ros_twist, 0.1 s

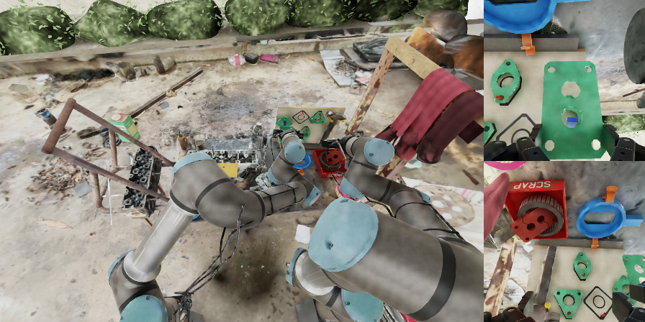R 558 -419 271, 77 -7 -64, 9 100 0, 88. L 729 -249 204, 89 -14 -43, 16 99 0, 70. Camera -43 26 924, 63 -4 -77, -8 -100 -2

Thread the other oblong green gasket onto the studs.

right_twist: {linear: {x: 0.000, y: 0.000, z: 0.000}, angular: {x: 0.00, y: 0.00, z: 0.00}}
right_gripper: {position: 0.087}
left_twist: {linear: {x: -0.024, y: 0.004, z: 0.001}, angular: {x: 0.00, y: 0.00, z: 0.00}}
left_gripper: {position: 0.029}
